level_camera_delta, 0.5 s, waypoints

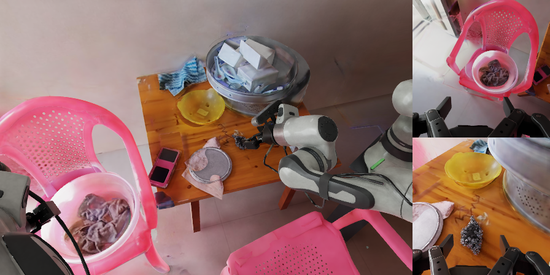R 166 875 669, -45 73 52, 73 -3 68, 80. L -334 536 186, -32 87 37, 75 -1 66, 88. Camera 947, 0 80 60, 100 0 0

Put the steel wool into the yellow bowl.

R507503500500505506508
